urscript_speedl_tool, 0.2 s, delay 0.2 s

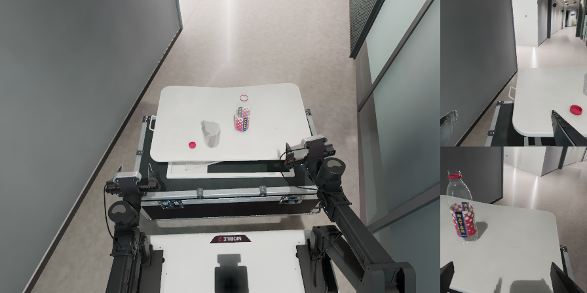R 262 718 487, -23 15 96, 97 -4 24, 88. L -310 732 401, -8 -4 100, 99 8 8, 88. Camera 904, -2 83 55, 100 3 0

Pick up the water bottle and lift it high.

speedl(in_tool([-0.013, -0.035, 0.139, 0.30, -0.03, 0.02]), a=5) # right
rq_move(0) # right
speedl(in_tool([0.000, 0.000, 0.000, 0.00, 0.00, 0.00]), a=5) # left
rq_move(0) # left
